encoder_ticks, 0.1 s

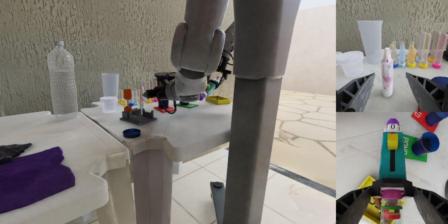R joints 10 -32 -58 -89 21 -13 28, 381 -272 108, 12 37 -92, 91 32 25, 56. L joints 88 -76 -43 -75 -19 -12 48, 470 98 76, 97 14 -22, 13 -99 -6, 51. Camera -316 613 254, 75 -61 -27, -63 -78 -1
2163,1688,1393,1033,2285,1895,2366,56,3053,1178,1556,1197,1828,1906,2596,51

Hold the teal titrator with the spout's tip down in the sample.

2163,1688,1393,1033,2285,1895,2366,40,3073,1311,1595,1018,1816,2067,2478,52
